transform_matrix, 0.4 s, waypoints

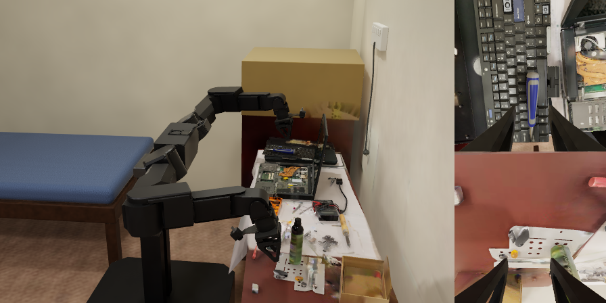R 495 -461 67, 31 2 -95, -1 100 2, 47. L 523 441 130, 28 -1 -96, -15 -99 -4, 37. Base. Camera 503 -1644 807, -12 93 -34, 99 12 0
right matrix: -0.949 -0.009 0.314 0.495 -0.002 1.000 0.022 -0.461 -0.314 0.020 -0.949 0.067; gripper: 0.047
left matrix: 0.947 -0.154 0.283 0.523 -0.157 -0.987 -0.009 0.441 0.281 -0.036 -0.959 0.130; gripper: 0.037
base: 0.000 0.000 0.000

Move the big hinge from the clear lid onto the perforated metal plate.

right matrix: -0.867 0.396 0.301 0.470 0.411 0.912 -0.016 -0.390 -0.281 0.110 -0.954 0.076; gripper: 0.049
left matrix: 0.947 -0.153 0.283 0.523 -0.157 -0.987 -0.009 0.441 0.281 -0.036 -0.959 0.130; gripper: 0.038
